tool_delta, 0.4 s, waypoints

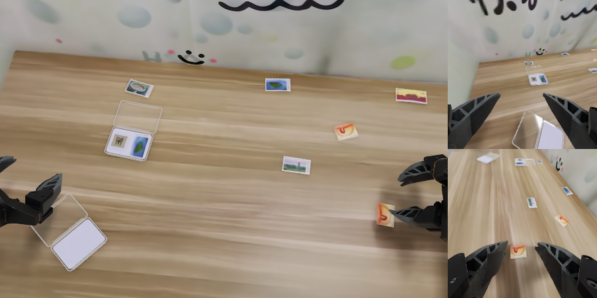R 291 721 253, -58 79 21, 31 -3 95, 52. L -296 670 277, 28 60 75, 94 -1 -35, 79. Camera 801, 0 91 43, 100 0 0

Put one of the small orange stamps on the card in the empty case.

R471490535510496491499
